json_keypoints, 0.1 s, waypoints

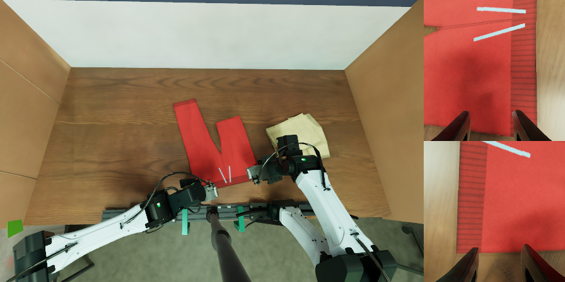R 170 -188 93, 10 29 -95, 96 23 17, 32. L 112 46 90, 37 -44 -82, -93 -21 -31, 32. Camera 65 30 785, 32 -4 -95, -3 -100 4
{"right": {"points": [158.2, -222.8, 206.8, 144.8, -194.1, 88.2, 194.5, -182.1, 96.8]}, "left": {"points": [67.7, 98.9, 187.9, 88.1, 40.9, 81.6, 136.7, 51.9, 97.9]}}

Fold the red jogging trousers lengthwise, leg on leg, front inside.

{"right": {"points": [157.6, -222.2, 224.0, 145.1, -194.1, 105.1, 197.1, -187.9, 112.8]}, "left": {"points": [84.1, 89.2, 206.7, 104.1, 30.6, 100.5, 152.4, 47.4, 113.5]}}
